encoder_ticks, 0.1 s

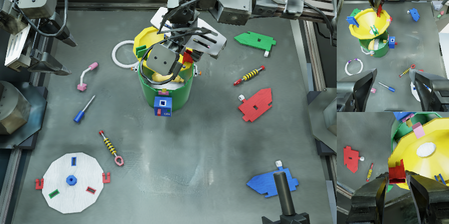R joints -4 19 -27 -7 99 -63, 59 -28 245, 11 -5 -99, 52 85 2, 24. L joints 1 -46 32 -1 63 0, 4 217 308, 0 -64 -77, -100 0 0, 62. Camera -374 3 836, 44 2 -90, 3 -100 -1
2002,2264,1740,1974,3178,1337,24,2059,1528,2413,2039,2769,2052,62

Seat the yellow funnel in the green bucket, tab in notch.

2029,2322,1666,1912,3249,1362,0,2059,1528,2413,2040,2769,2052,63
